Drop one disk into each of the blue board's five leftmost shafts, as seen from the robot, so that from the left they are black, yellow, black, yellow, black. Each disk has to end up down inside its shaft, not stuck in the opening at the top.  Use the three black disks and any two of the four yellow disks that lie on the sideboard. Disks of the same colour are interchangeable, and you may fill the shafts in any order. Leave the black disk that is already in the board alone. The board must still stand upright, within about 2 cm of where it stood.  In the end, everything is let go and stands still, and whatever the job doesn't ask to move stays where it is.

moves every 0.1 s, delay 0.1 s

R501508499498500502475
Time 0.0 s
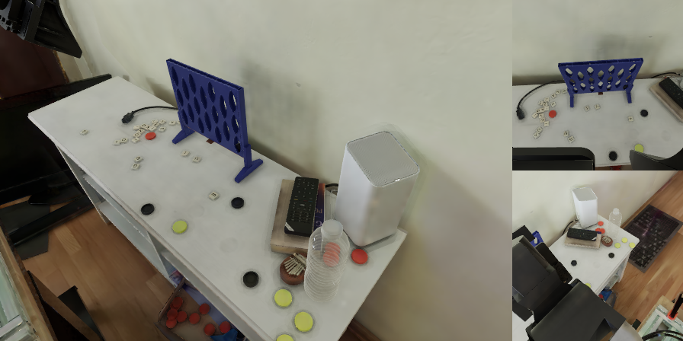C543 R418551384553565554571500429073

R503516499496500503475
R505531498493499506488
R507545497489499509509
R506543497490499509500
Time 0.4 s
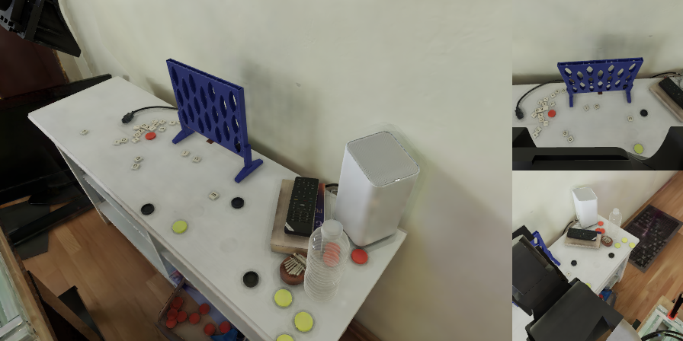C543 R419553384553566553571500429050

R503550496489498511500
R502553495488498511500
R503560494487498513500
R502565492486498514500
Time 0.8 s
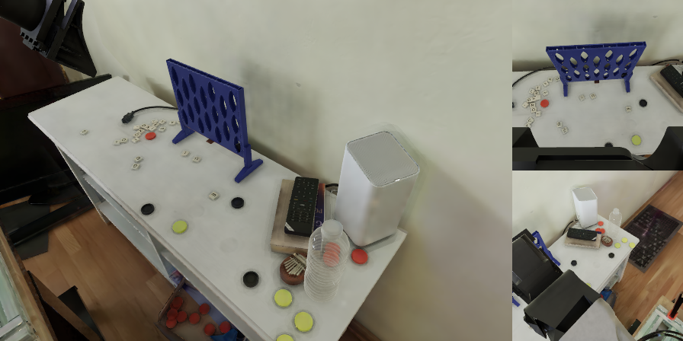C543 R422563383548574547571498430048

R502564491486498514500
R500561491487497513500
R500561491487497513500
R499561489487497514500
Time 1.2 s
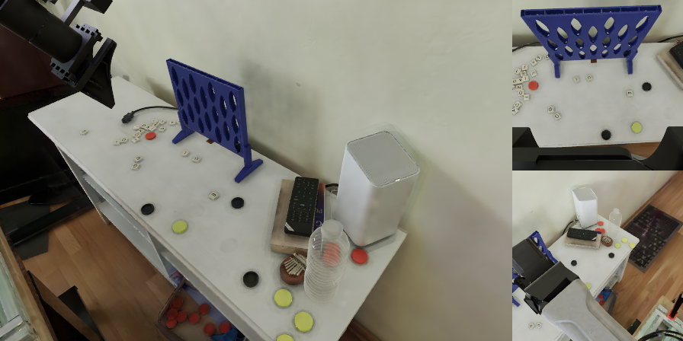C543 R424578382539584537572497431048

R498561489488498514500
R497561488488498513500
R497560487488498513500
R496559486487498513500
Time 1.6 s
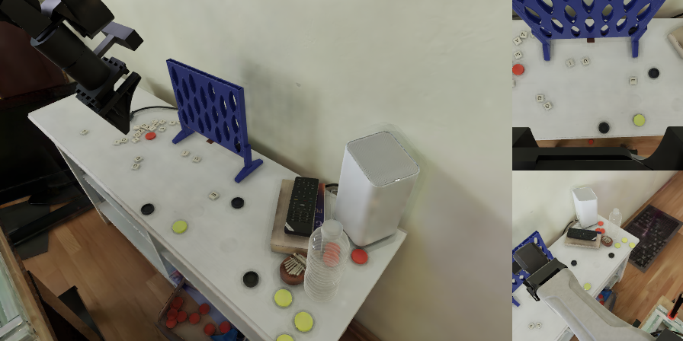C543 R427593381530591528573497432048

R496559485488498513500
R497556486489498512500
R499553487489498511500
R499552488489498511500
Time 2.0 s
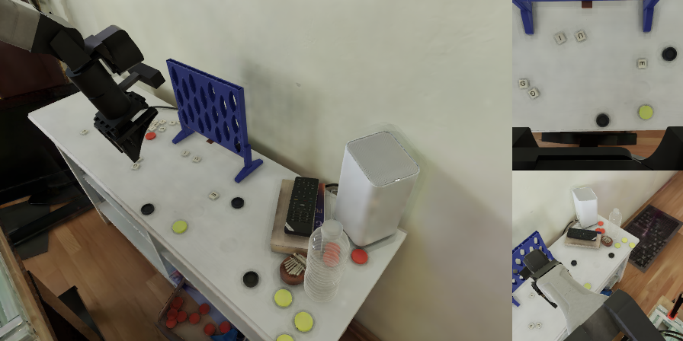C543 R426610378518597518574498433048

R501550490490498509500
R502546490491498508500
R501535491493499506500
R501530491494499505500
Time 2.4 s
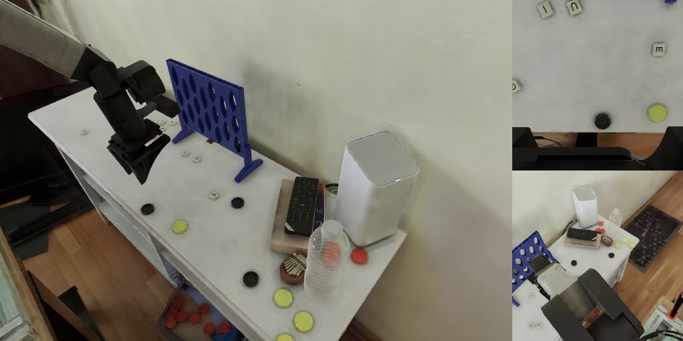C543 R426624376509599509576499435048

R501527492495499504500
R501528492495500505500
R498527490494500505500
R497524490494500505500
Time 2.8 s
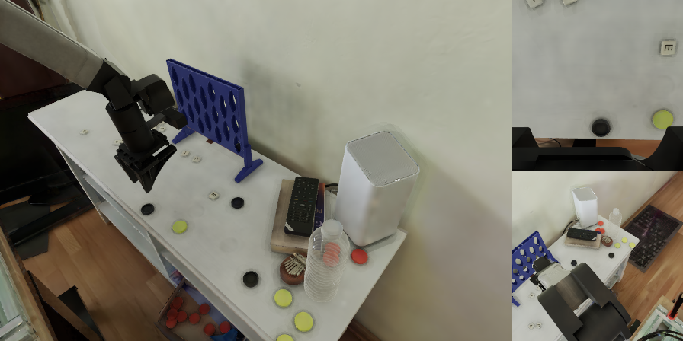C543 R427630376506600506576500436048

R497520491495500504500
R498519492495500503500
R497519491495500504500
R496519490495500504500
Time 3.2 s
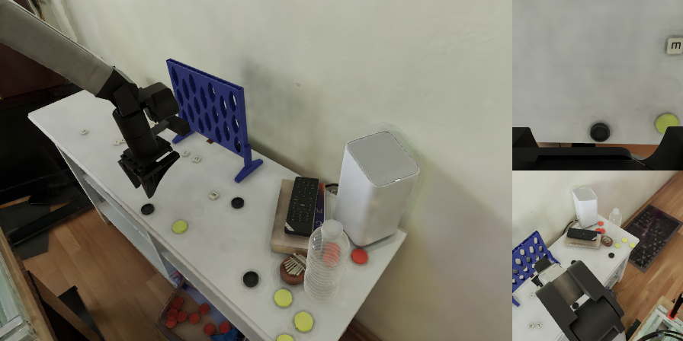C543 R428633375504600504577500436048

R496519490495499504500
R495516490496500503500
R496513491496500503500
R496511491497500503500
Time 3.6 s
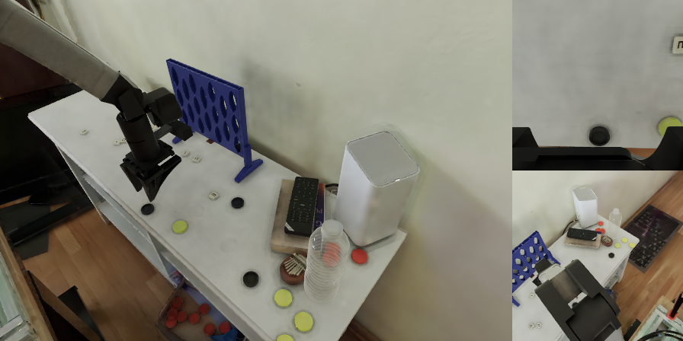C543 R428636375503600503577500436048

R496511491497500503500
R495511491497500503500
R495511491497500503500
R495509492497500503500
R497506495
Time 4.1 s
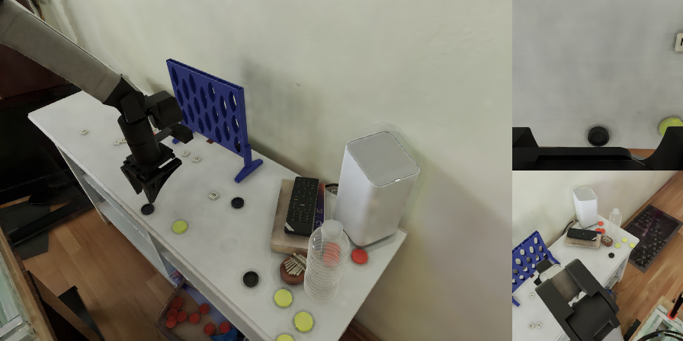C543 R427637374501600502577500436048

R498503497
hold
hold
hold
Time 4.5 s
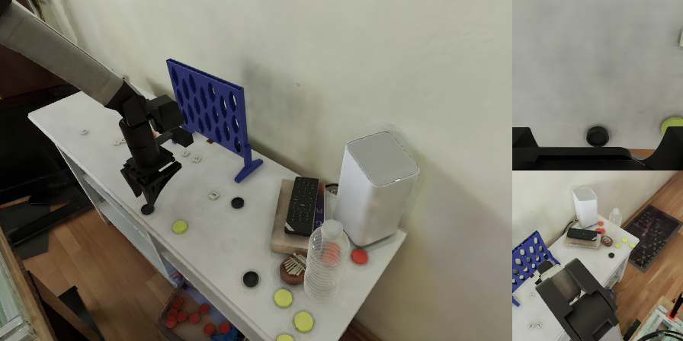C543 R427639373500600500577500436048

R499507500
R498512500
R497516500
R497512500
R497510500
R497509500
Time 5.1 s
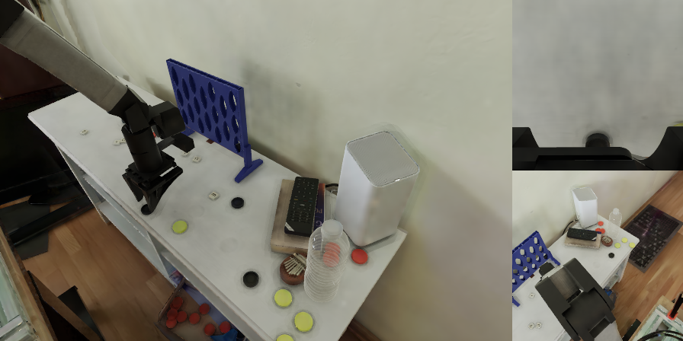C543 R427642373500600500577500436048

R496510500
R496509499
R496508499
R496506499
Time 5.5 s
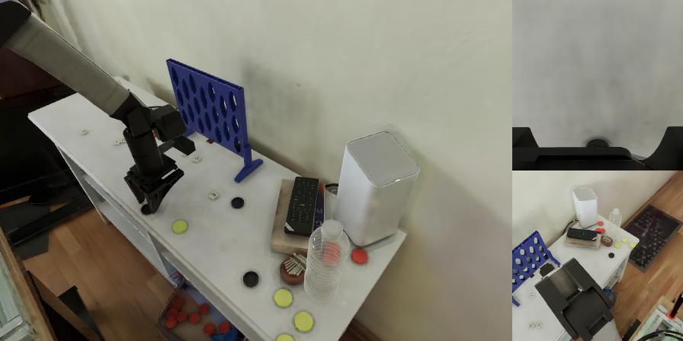C543 R427645373500600500577500436048

R496505499
R496505500
R496505500
R496505500
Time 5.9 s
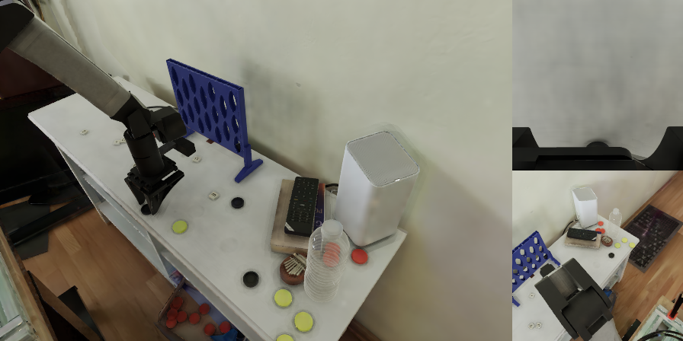C543 R427645373500600500577500436048

R496504500
R496505500
R496505500
R496504500
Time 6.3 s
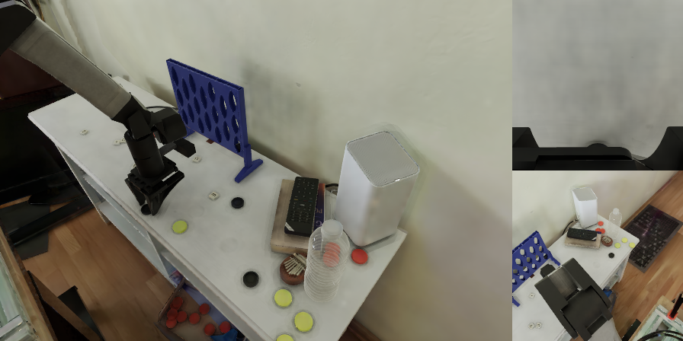C543 R427646373500600500577500436048

R496503500
R496503500
R496503500
R496503500
R496502499
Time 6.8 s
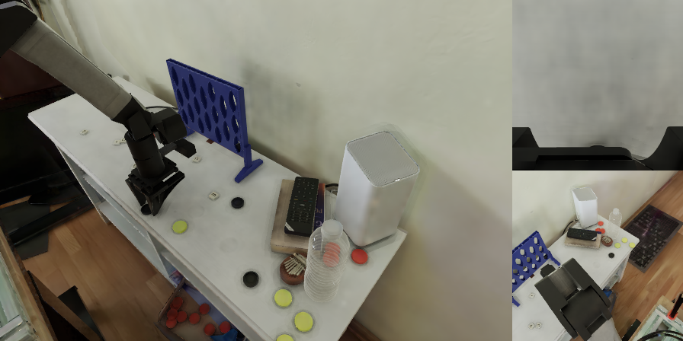C543 R427646373500600500577500436048

R496502498
R496502498
R496502498499500501472
R496502498499500501472
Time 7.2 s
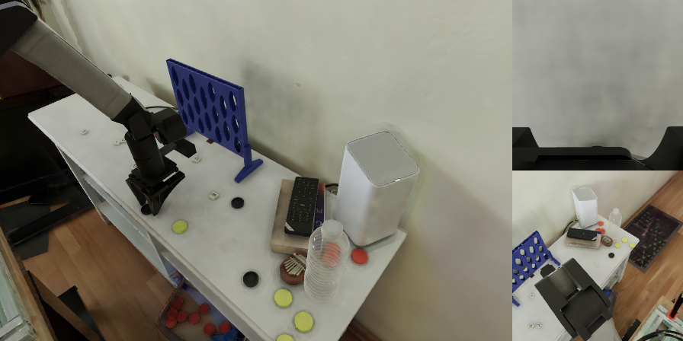C543 R427647373501600500577500436042

R496502498499500501485
R496502498499500501494
R496502497499500501494
R497502497499500501494
R499498499500500500504
R501494501501500499500
R504488503502500498500
R506482505502500496500
R501475501501500499500
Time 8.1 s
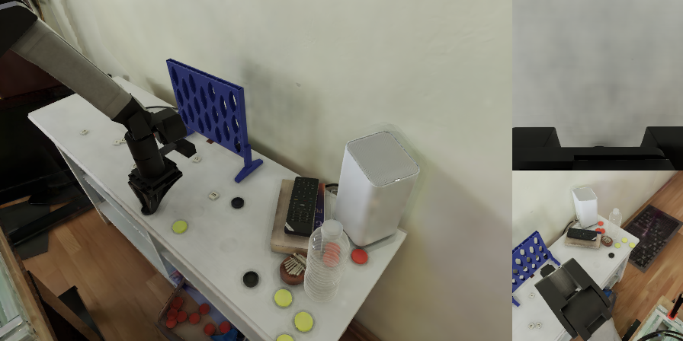C543 R427647373500600500577500436027

R497468498499500501500
R503463507504500496500
R511462518511500490500
R515456530516501485500
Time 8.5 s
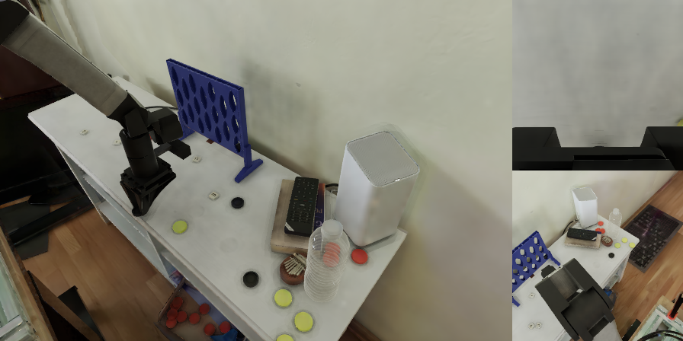C543 R423643370497600497577501436027

R516451539520501482500
R514448545521500482500
R511447546522500483500
R510448547522500483500
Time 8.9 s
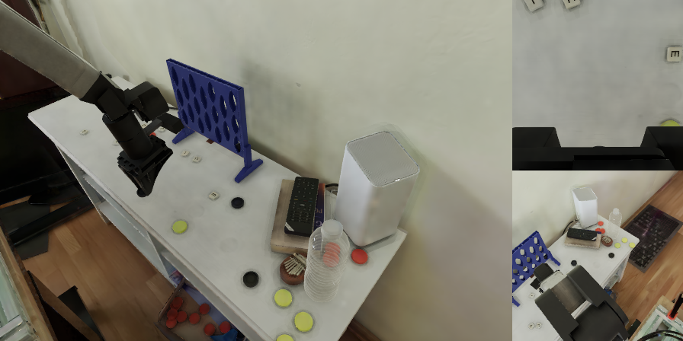C543 R428633379515598513577496436027

R508448546522501484500
R507448545522501485500
R506447544522500485500
R506446543522500485500
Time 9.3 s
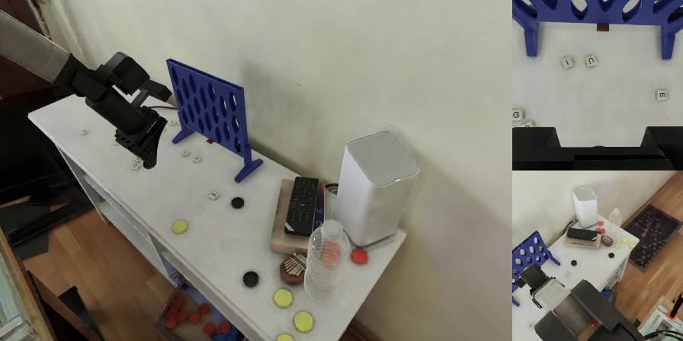C543 R430622392532589532576495436027

R505445542522500484500
R504444541522500484500
R504444539522501485500
R504443538521501485500
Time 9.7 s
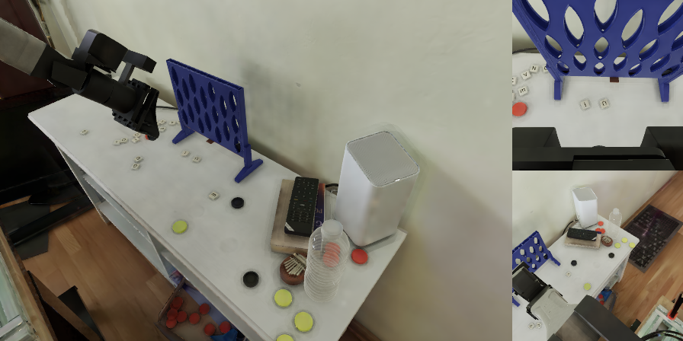C543 R432611406546573550577496436027

R504443536521501485500
R503442535521501484500
R502441534521501485500
R501441532521501485500
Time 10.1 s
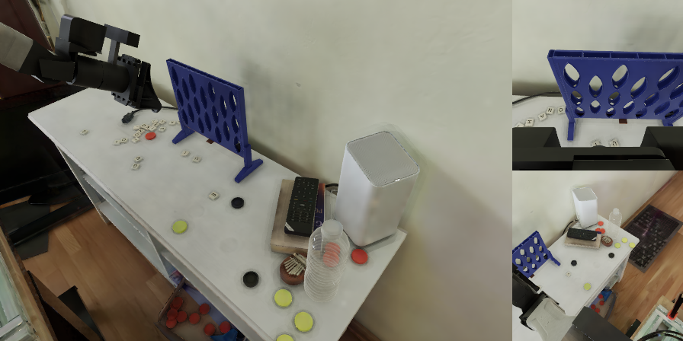C543 R434599418556553564576497435027

R501441531521501485500
R500441530521501485500
R500443529520501485500
R499461518513501491500
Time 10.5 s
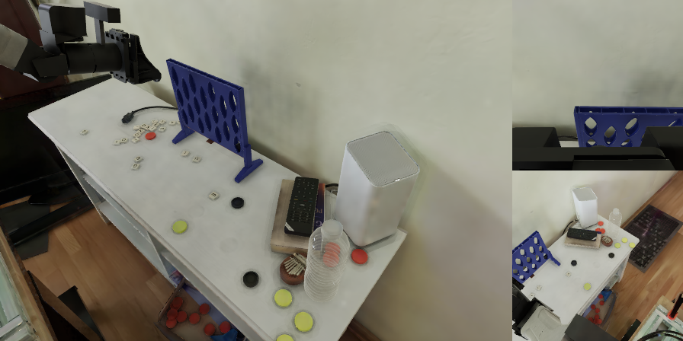C543 R435584429563526573576498435027

R500479509506501496500
R502488504503501498500
R502488504503500498500
R501487504503500498500
